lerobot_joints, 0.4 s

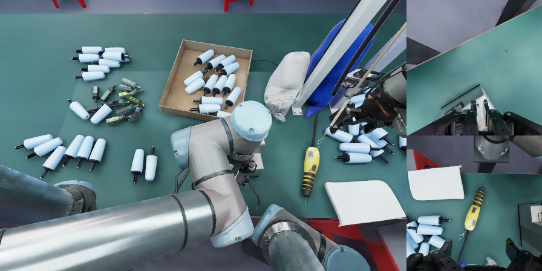R joints 56 -113 118 -93 -90 -34, 339 -390 261, 0 1 -100, 0 100 1, 87. L joints 18 -85 116 -121 -90 -44, 276 -87 121, 0 0 -100, 45 89 0, 13. Camera 86 0 757, 43 1 -90, 1 -100 -1
{"right_j1.pos": 55.8, "right_j2.pos": -113.5, "right_j3.pos": 117.6, "right_j4.pos": -93.4, "right_j5.pos": -90.0, "right_j6.pos": -33.5, "right_grip.pos": 100, "left_j1.pos": 18.4, "left_j2.pos": -84.8, "left_j3.pos": 115.8, "left_j4.pos": -120.7, "left_j5.pos": -90.3, "left_j6.pos": -44.3, "left_grip.pos": 15}

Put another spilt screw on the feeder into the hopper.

{"right_j1.pos": 55.8, "right_j2.pos": -113.5, "right_j3.pos": 117.6, "right_j4.pos": -93.4, "right_j5.pos": -90.0, "right_j6.pos": -33.5, "right_grip.pos": 99, "left_j1.pos": 18.3, "left_j2.pos": -84.0, "left_j3.pos": 117.2, "left_j4.pos": -122.8, "left_j5.pos": -90.3, "left_j6.pos": -43.4, "left_grip.pos": 15}
